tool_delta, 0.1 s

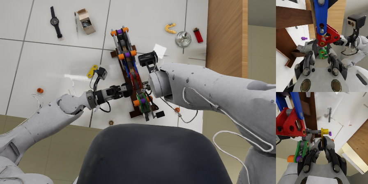R 74 851 214, -6 98 21, 95 0 31, 5. L -35 869 206, 95 0 31, 0 -100 -1, 26. Camera 1030, 0 98 21, 100 0 0

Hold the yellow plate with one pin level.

R499494501500500500495 L500500500500500500500
